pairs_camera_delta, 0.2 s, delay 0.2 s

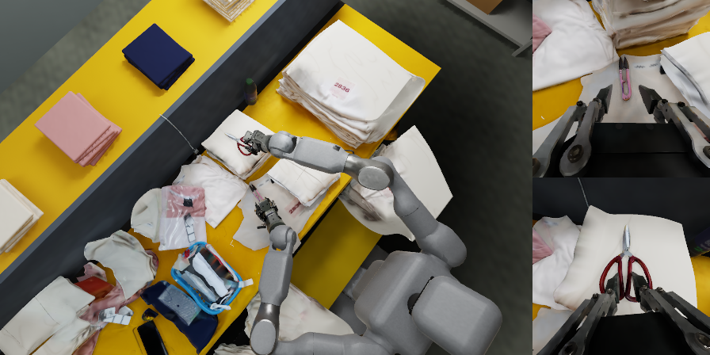R -93 -153 1342, -51 -10 86, 37 -92 12, 25. L -25 112 1374, -32 -42 85, 88 -46 10, 49. Camera 1428, 0 -20 -98

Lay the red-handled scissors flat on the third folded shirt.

R: position x=-1 y=+1 z=+0 rotation rx=-0.1 ry=+0.0 rz=-0.1 grip=+13 | L: position x=-9 y=-11 z=+26 rotation rx=+0.4 ry=+0.4 rz=+0.5 grip=+1
